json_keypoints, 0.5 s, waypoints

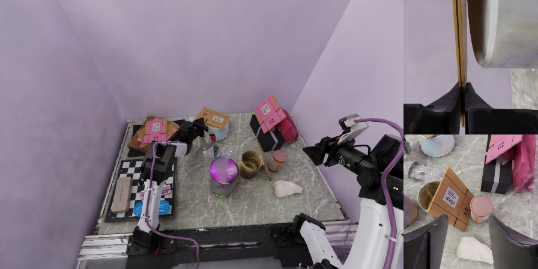R 220 -313 347, 90 26 -34, 28 -96 0, 48. L 600 56 115, 74 -65 -15, -10 10 -99, 5. Camera -82 72 826, 63 -1 -78, -5 -100 -3
{"right": {"points": [111.9, -344.2, 388.0, 210.8, -280.5, 346.8, 229.6, -345.4, 347.0]}, "left": {"points": [510.4, 134.8, 132.9, 598.2, 57.6, 103.2, 600.8, 55.1, 127.5]}}

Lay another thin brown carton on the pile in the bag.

{"right": {"points": [112.2, -344.0, 387.8, 210.9, -279.8, 346.8, 229.9, -344.8, 346.6]}, "left": {"points": [506.5, 135.6, 140.8, 593.7, 58.4, 110.2, 596.2, 56.1, 129.9]}}
